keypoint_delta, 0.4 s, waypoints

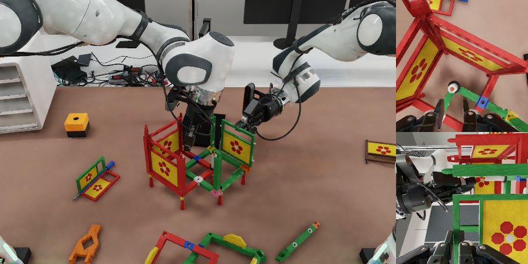R 136 617 877, -69 0 -73, 0 100 0, 8. L -21 646 822, -26 97 5, 23 1 97, 26. Camera 817, 0 59 81, 100 -1 0

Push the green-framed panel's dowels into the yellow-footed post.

R500497499500510500500493500 L500500500501501504499500495
